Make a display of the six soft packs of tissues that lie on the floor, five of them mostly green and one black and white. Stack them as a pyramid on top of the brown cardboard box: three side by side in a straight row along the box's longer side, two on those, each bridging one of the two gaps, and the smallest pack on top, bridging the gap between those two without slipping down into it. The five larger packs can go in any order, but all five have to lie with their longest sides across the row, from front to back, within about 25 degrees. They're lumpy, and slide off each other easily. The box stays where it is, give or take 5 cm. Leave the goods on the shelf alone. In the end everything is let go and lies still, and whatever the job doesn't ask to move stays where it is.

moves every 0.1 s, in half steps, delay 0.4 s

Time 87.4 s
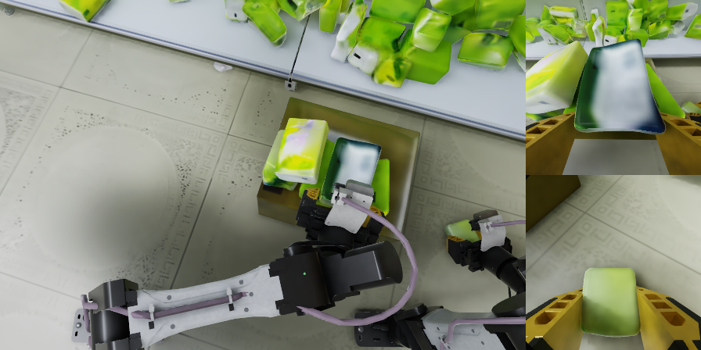C572 R619721286479574564595500532052 L537663291526550582596499471087

R500408531513492492490 L515476503
R493412530513492492490 L512476500
R483408530511490494490 L507474497
R475394531513488493490 L505470493
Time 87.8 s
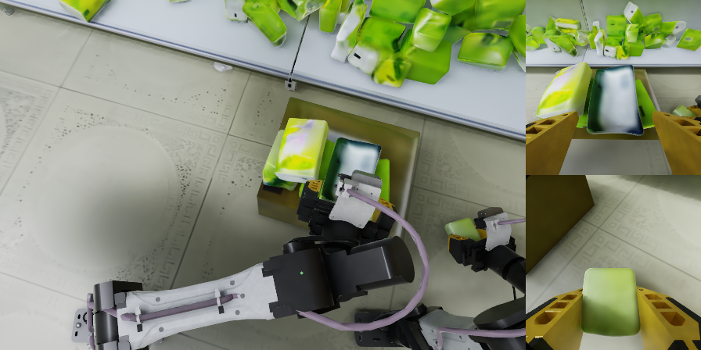C572 R615711286474573563594505533052 L538652291527549583595497470093

R488408531515492491490 L509474494
R483412530515492493490 L493480487
R473408528514490497490 L476488480
R465396531514488497490 L456488474502500500500
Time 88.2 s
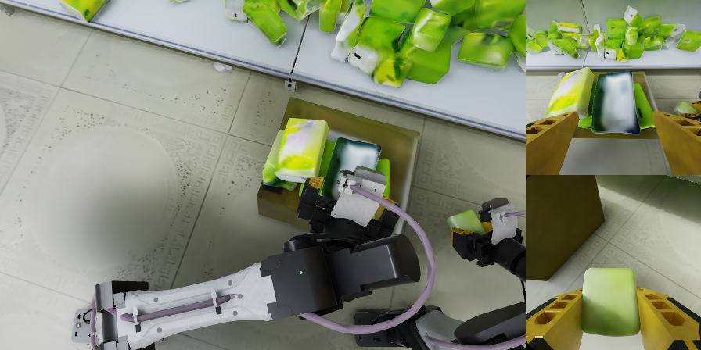C572 R611700288470572563592505538052 L537647291527550582595498470093

R477408529515492493490 L457474478
R473410528515492493490 L443462480504498491500
R464408523512490498490 L429468479504498491500
R456396525512488498490 L416478477503498493500
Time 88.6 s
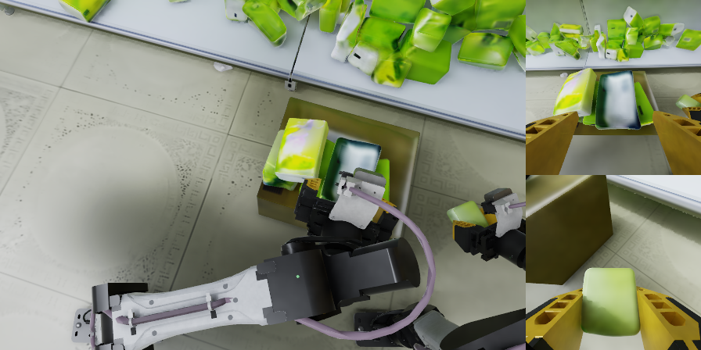C572 R607690290466570563590505543052 L535647289526551582595501469093

R470412524513492495490 L437478481503498493500
R466412523514492497490 L438482485502498491500
R455412519512492500490 L432492484503498493500
R447400522514488499490 L419498483
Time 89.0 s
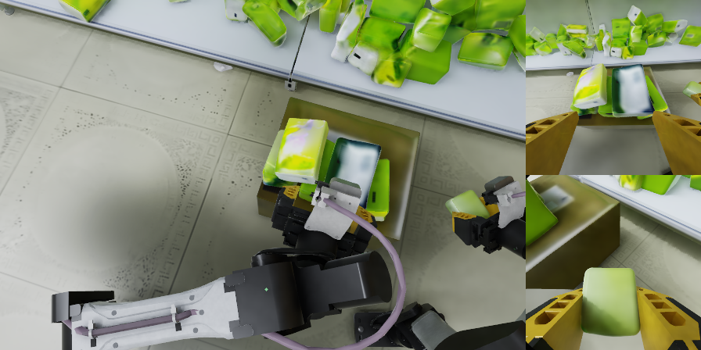C572 R601679293462569562588505548052 L525645286526550582595502469093

R459412518514492497490 L441490487503500493500
R456414516512492500490 L441488489505500493500
R446414514510490500490 L433498490505500495500
R438404516510488500490 L420506489
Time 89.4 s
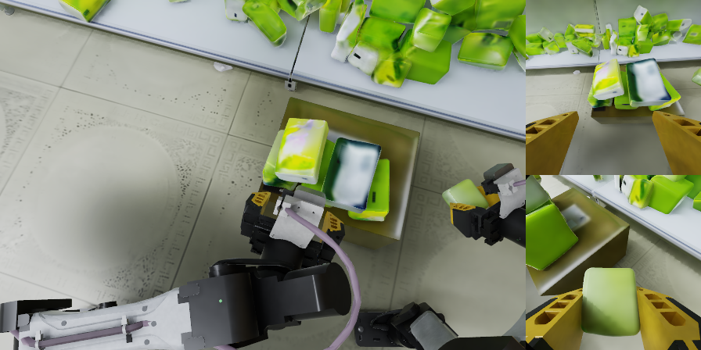C572 R595670295458567561585505553052 L513645283526550583595503469093

R451420511512492500490 L439496491
R449424510510490500490 L442496493506502497500
R439424510508488500490 L436504494
R429414513508484500490 L421508492504502501500
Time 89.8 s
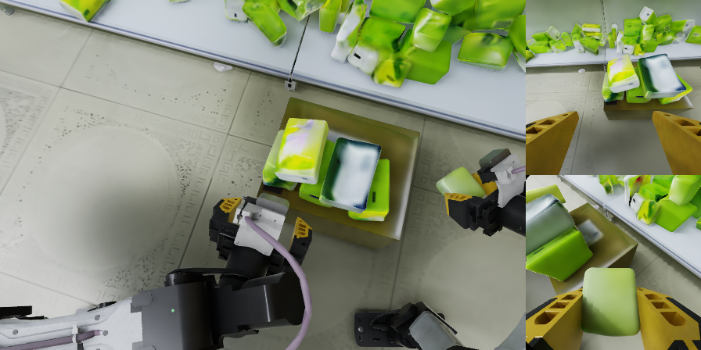C572 R588660298454566560581504558052 L501645281527548583595502468093

R447432508506490501490 L440500495
R445442508504490501490 L452498495504502499500
R436448508502488502490 L458506494
R425442510502484502490 L454510494
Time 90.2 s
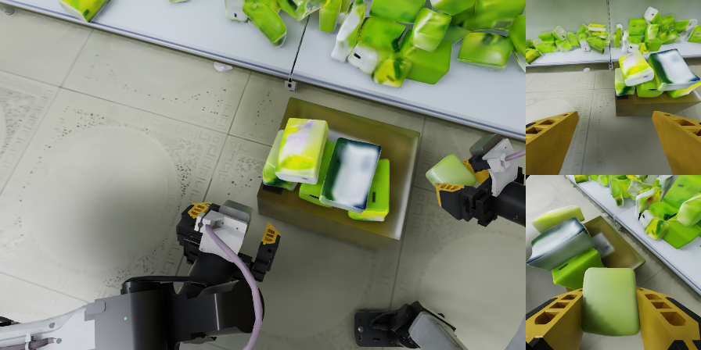C572 R581652300450564558577503564052 L491646280528547584595501468093

R445452508502490500490 L463504497502500502500
R443462509502488500490 L471502497
R432470509502484498490 L477504496
R420470509504480497490 L477506496503500504500
